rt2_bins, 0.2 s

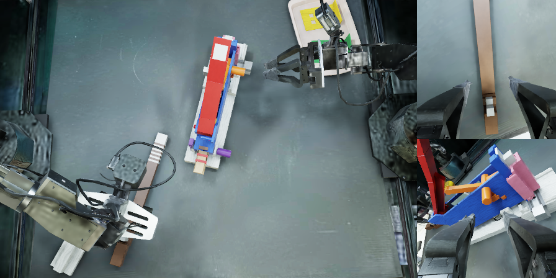R 128 -126 139, 7 97 -24, 73 -21 -65, 31. L -144 171 78, 23 -9 -97, -36 -93 0, 46. Camera -199 8 874, 24 0 -97, -4 -100 -1

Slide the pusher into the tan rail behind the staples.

0 128 128 128 128 128 128 123 128 128 123 129 128 131 61
